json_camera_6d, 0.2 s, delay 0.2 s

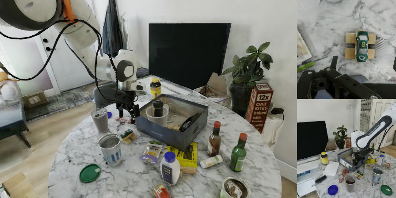R -110 111 829, -5 95 32, -74 -25 63, 89. Camera 590, -7 -88 -47
{"arm": {"position": [-0.110, 0.111, 0.829], "rotation": [-0.673, 0.208, -0.710, -0.738, -0.250, 0.626], "gripper": 0.089}}

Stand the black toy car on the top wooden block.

{"arm": {"position": [-0.117, 0.115, 0.827], "rotation": [-0.673, 0.176, -0.718, -0.735, -0.269, 0.623], "gripper": 0.089}}
